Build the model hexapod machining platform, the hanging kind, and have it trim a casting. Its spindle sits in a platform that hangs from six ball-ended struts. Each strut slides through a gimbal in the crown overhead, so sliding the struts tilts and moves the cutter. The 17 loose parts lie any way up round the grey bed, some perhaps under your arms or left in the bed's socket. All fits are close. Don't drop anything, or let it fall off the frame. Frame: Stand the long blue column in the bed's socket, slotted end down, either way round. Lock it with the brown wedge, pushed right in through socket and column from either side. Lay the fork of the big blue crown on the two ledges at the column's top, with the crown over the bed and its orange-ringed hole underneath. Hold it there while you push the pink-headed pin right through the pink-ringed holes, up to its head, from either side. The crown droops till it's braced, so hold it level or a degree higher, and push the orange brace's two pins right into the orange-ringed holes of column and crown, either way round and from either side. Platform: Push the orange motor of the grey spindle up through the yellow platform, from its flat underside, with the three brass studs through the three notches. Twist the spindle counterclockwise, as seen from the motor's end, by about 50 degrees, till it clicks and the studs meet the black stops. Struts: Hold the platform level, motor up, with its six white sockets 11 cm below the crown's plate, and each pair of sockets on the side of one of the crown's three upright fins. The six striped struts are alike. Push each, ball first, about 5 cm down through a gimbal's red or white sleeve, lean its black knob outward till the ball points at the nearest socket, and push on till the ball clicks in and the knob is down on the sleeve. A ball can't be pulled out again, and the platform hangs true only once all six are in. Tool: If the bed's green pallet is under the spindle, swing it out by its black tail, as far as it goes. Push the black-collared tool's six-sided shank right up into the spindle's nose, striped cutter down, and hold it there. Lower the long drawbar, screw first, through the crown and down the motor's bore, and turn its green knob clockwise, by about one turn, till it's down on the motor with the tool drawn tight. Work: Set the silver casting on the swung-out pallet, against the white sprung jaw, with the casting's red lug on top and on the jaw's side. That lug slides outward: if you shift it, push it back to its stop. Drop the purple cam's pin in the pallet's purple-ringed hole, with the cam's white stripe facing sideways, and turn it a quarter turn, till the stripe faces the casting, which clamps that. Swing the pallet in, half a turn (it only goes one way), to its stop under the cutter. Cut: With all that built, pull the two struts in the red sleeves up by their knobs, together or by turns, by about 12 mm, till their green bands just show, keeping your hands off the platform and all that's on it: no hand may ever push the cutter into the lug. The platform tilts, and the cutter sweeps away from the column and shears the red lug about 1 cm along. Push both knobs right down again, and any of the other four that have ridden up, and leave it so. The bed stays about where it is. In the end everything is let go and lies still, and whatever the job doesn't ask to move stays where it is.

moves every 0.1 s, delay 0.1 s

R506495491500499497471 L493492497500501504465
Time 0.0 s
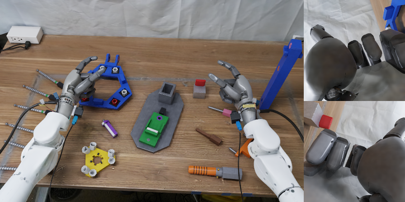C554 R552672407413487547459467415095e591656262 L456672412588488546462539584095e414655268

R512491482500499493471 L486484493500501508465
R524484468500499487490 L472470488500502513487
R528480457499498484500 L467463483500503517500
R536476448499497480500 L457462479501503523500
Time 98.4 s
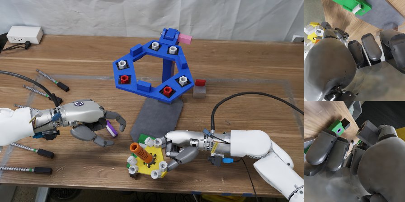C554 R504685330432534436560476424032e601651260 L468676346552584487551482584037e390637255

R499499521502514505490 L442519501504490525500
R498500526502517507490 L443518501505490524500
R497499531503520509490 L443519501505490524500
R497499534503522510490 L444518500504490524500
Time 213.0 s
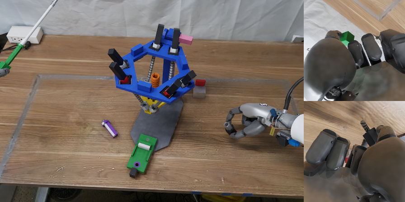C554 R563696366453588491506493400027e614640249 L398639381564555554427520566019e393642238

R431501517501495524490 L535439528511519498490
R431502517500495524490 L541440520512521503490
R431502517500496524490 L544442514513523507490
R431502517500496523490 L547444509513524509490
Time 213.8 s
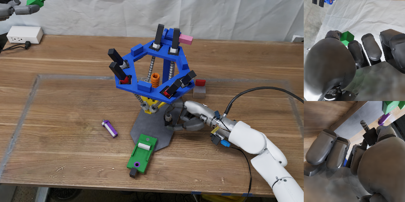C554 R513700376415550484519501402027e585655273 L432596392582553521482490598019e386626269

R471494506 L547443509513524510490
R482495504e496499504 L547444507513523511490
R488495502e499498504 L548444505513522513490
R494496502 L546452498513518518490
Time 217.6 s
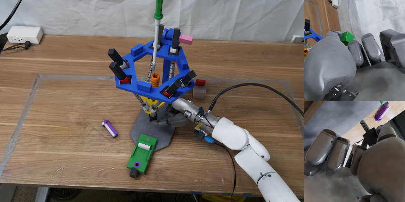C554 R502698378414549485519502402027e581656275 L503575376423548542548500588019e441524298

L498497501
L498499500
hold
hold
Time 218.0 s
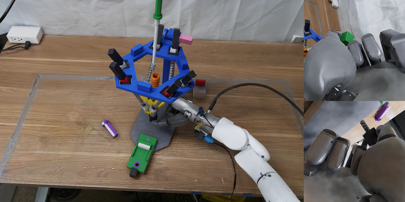C554 R502698378414549485519502402027e581656275 L503575376422547542548500588019e442523297

hold
hold
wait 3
R501498499499499500490
R501496498
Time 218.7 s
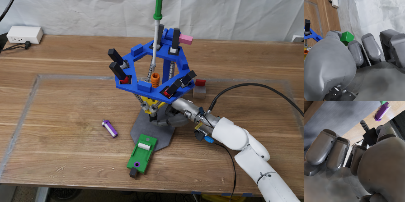C554 R502698378414548484519502402027e581656275 L503575376423547542548500588019e442523297

R502497499499500499490
R502497499
R502500498
R502500498
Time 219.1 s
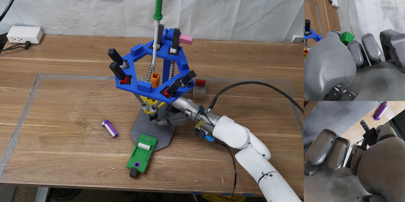C554 R502697378414549484519501402027e582656274 L503575376423547542548500588019e442523296

R502498499
R502495500
R502494500
R501494499
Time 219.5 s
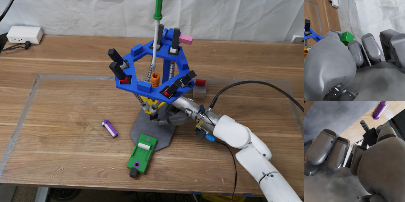C554 R502695378414549484519501402027e583656273 L503575376423547542548500588019e442523296

R501495499
R501495499
R502494499
R502493499
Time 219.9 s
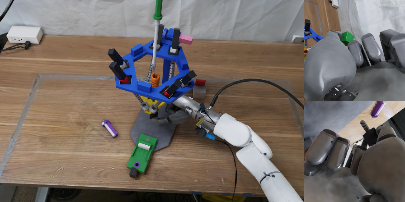C554 R502692377414549483519501402027e584656272 L503575376423547542548500588019e442523296

R502494500
R502495500
R502495500
R501495499
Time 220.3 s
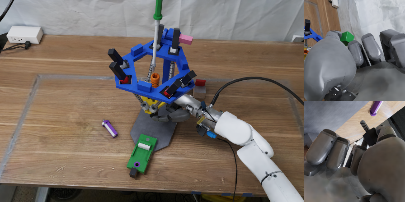C554 R502690377414549483519501402027e585656272 L503575376423547542548500588019e442523296

R501497500
R502498500
hold
hold
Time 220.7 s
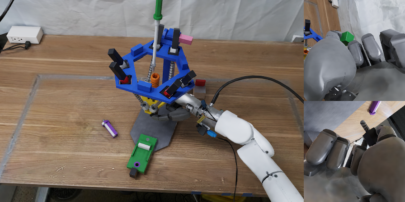C554 R502689377414549483519501402027e585656271 L503575376423547542548500588019e442523296

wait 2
R501500500 L500502498
R501499500 L499505497502501499490
L499504497e501490486
L498504497501500499490e504487482
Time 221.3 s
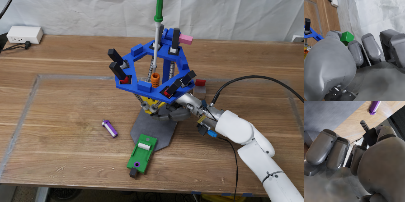C554 R503689377414549483519501402027e585656271 L504577374424548543549499587019e442522295

L497500498503500499490
L496502498
L498504497502500499490e503491487
L499502498e506490485
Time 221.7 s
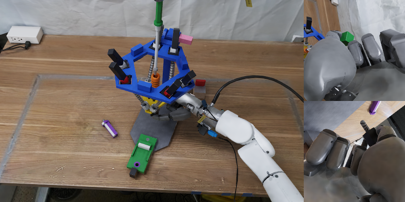C554 R503689377414549483519501402027e585656271 L503578374425549544549496587019e442519291

L497498499
L497499500
hold
L500504500e505495491
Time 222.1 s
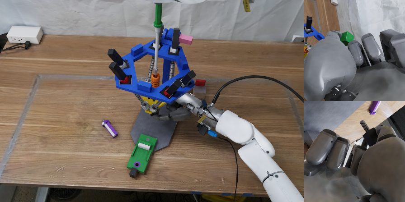C554 R503689377414549483519501402027e585656271 L503578373425548545549495587019e443517288

L500506500e506494491
L498504501
L498506501
L499508500
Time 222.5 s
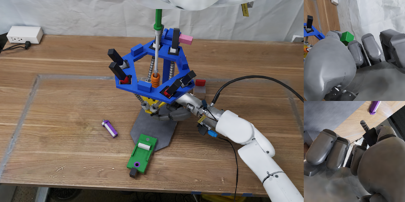C554 R503689377414549484519501402027e585656271 L503580373425548545549494587019e445516286

L500508500
L500509501
L500509501e504499498
L499509501e504499497
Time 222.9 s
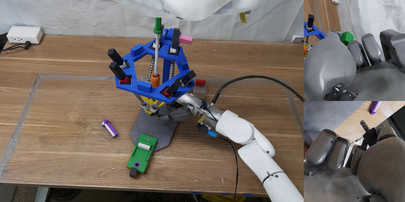C554 R503689377414549483519501402027e585656271 L503584373425548545549495587019e446516286

L499507501
L499507500
L499508500
L499509500
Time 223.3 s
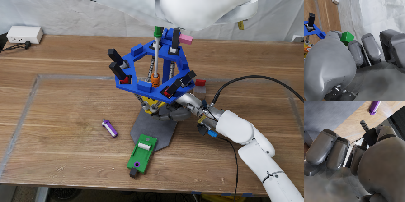C554 R503689377414549483519501402027e585656271 L502586373425548545549494587019e447516286

L500510500
L500509500
L500509500
L499509501
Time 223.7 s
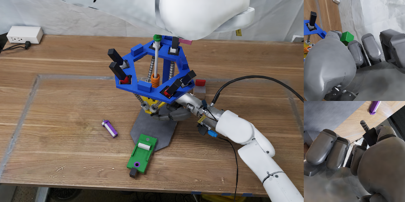C554 R503689377414549483519501402027e585656271 L502589373425548545549494587019e448516287

L500509501
L500509500
L500509500
L499509500
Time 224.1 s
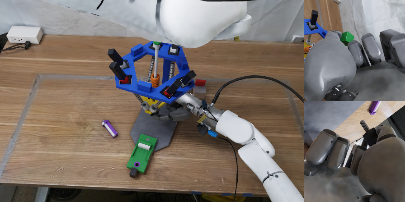C554 R503689377414549483519501402027e585656271 L502592373425548545549494587019e449517288

L499510500
L500510500
L500510501
L500509501
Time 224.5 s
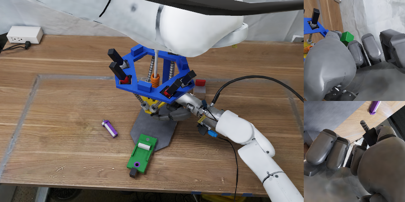C554 R503689377414549483519501402027e585656271 L502595374425548545549494587019e449518289

L499509500
L500509500
L500509500
L500509500
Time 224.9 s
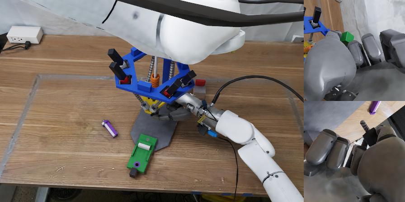C554 R503689377414549483519501402027e585656271 L502598374425548545549494587019e450519290

L499509500
L499509500
L500509500
L500510501
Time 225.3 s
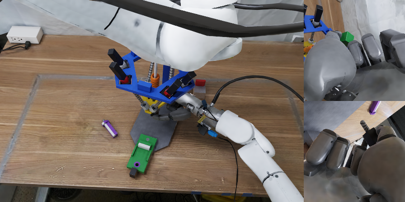C554 R503689377414549483519501402027e585656271 L502600374425548545549494587019e451519291

L500510501
L499509500
L500509500
L500509500
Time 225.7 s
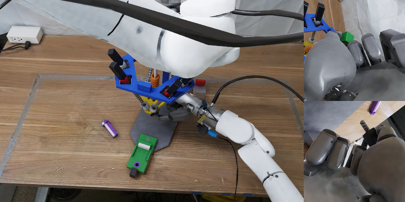C554 R503689377414549483519501402027e585656271 L502604374425548545549494587019e452520293

L500510500
L499509500
L499509500
L500509500
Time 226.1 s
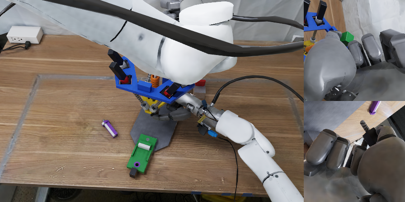C554 R503689377414549483519501402027e585656271 L502606374425548545549494587019e453521294

L500509500
L500509500
L499510500
L500510500
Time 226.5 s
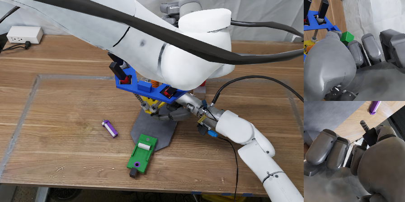C554 R503689377414549483519501402027e585656271 L502609374425548545549494587019e454522295

L500509500
L500509500
L499509500
L500510500
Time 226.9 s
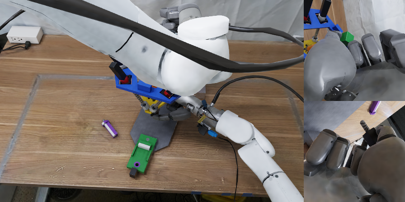C554 R503689377414549483519501402027e585656271 L502613374425548545549494587019e455524297

L500510500
L500509500
L499509500
L499509500
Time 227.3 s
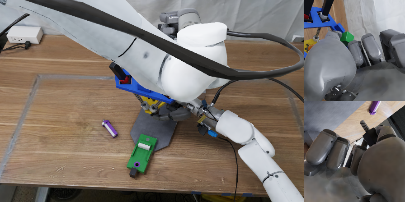C554 R503689377414549483519501402027e585656271 L502615375425548545549494587019e456525298

L500510500
L500510500
L500509500
L499509500
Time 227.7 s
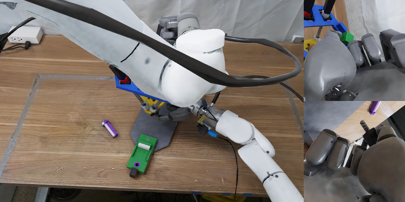C554 R503689377414549483519501402027e585656271 L502618375425548545549494587019e458526299

L500509500
L500510500
L500510500
L500506500
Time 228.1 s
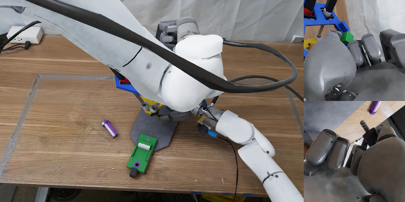C554 R503689377414549483519500402027e585656271 L502621375425548545549494587019e459528300

L500505499
R500500500 L500500500
hold
hold
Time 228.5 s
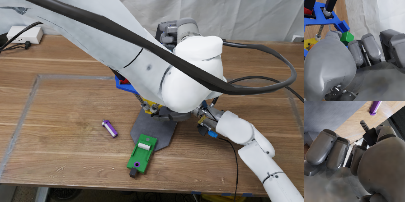C554 R503689377414549483519500402027e585656271 L502621375425548545549494587019e459528300

hold
hold
L500501500500513500490
L500501500500525501490
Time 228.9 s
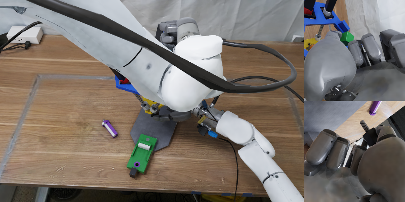C554 R503689377414549483519500402027e585656271 L503621375427548548552494585019e457527300

L495501498500530502490
L494501498500530502490
L492501499499529502490
L491501500499529502490
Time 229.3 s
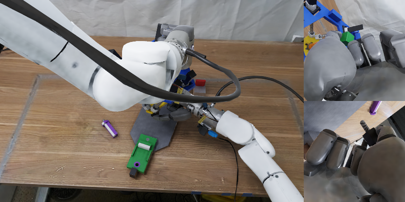C554 R503689377414549484519501402027e585656271 L504621375453547575583495555019e439522295

L491501501499529502490
L490501501499528502490
L490501503499528501490
L490500504500528501490e469511496
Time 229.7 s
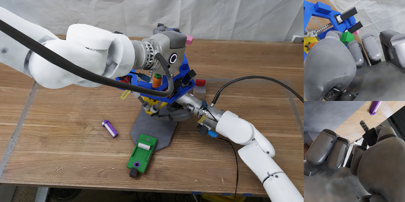C554 R503689377414549483519501402026e585656271 L504621374494547588600498507019e423522288

L491500505500528501490e470517503
L492500507499528501490
L493501508499528501490
L494501508500528501490e485528523
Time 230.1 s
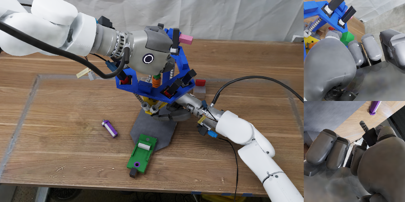C554 R503689377414549483519501402026e585656271 L503621373532547582593500464019e415527290

L495502507500516501490e487522516
L497501508
L500500502
hold
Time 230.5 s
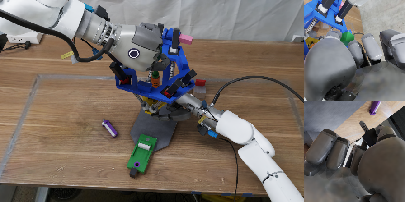C554 R503689377414549483519501402026e585656271 L502622375543548577587500451019e412532294

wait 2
L500500501500500500536
L500500501500500500536
L500500501500500500528
L501501499500500500505
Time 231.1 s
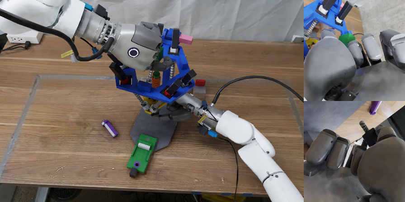C554 R503689377414549484519501402026e585656271 L502621375543548577587500451048e412532294

hold
hold
hold
L500500499500489499500
L500500499500477498500
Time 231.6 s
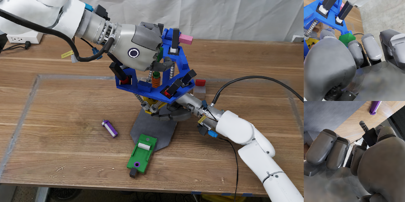C554 R503689377414549484519501402026e585656271 L502622376540548578589500454050e412532294

L501500494499474499500
L502500493499475499500e487501489
L503498493500475499500e489505495
L506498493500475497500
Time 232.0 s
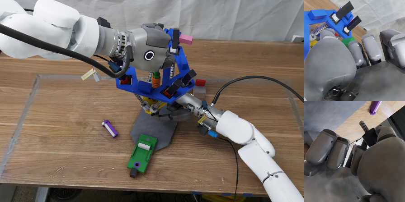C554 R503689377414549484519501402026e585656271 L500622377508547588600499492050e410530290

L507499492500476498500
L506501493500476498500
L507501493500476498500
L508502494499475498500
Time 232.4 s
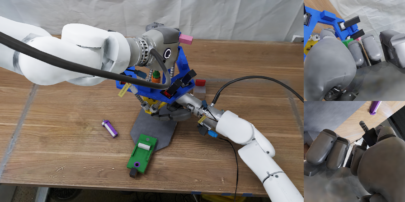C554 R503689377414549484519501402026e585656271 L500621376471548583594495535050e416530294

L509501495500476498500
L510500495500476498500
L508501496500475498500
L509499499500475498500
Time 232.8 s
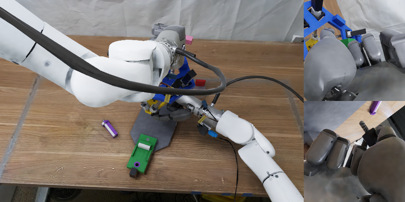C554 R503689377414549484519501402026e585656271 L500622375443549566573494568050e433531303

L509499499500475497500e548513519
L509498500501474497500e549512513
L507500500500485498500
L507499502500497499500
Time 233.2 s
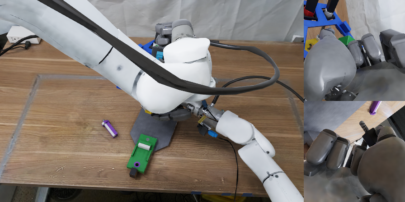C554 R503689377414549484519501402026e585656271 L501622374427550547550493586050e448534308

hold
hold
hold
hold
L499500500500499500460
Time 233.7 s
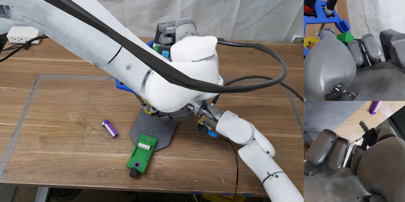C554 R503689377414549484519501402026e585656271 L502622375427550546549492587050e450535309

L499500500500500500460
L500500500500500500474
L500500500500500500484
L500500500500500500484
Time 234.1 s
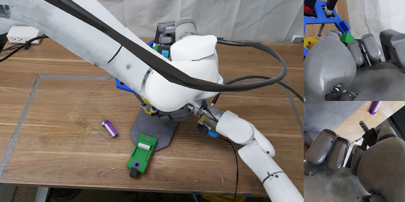C554 R503689377414549484519501402026e585656271 L502622375427551545549492587019e449535308

L500500500500500500484
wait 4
L500500500500511501490
L500500500500522501490
L497500499500526501490
L496500499500527502490
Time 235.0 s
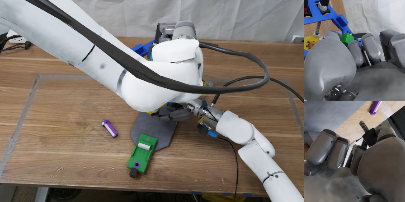C554 R503689377414549484519501402026e585656271 L503622375437550559565493575020e440533307

L495500499500527502490
L494500500500526502490
L494500501500525502490
L494500501500525502490
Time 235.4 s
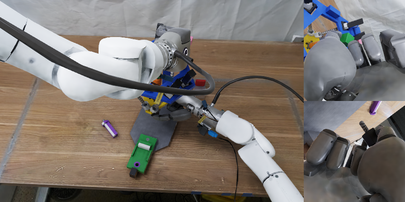C554 R503689377414549484519501402025e585656271 L504622375468549581592495539019e419532298

L493499502500525501490
L493499503500525501490
L493499504500525501490
L494499504500525502490
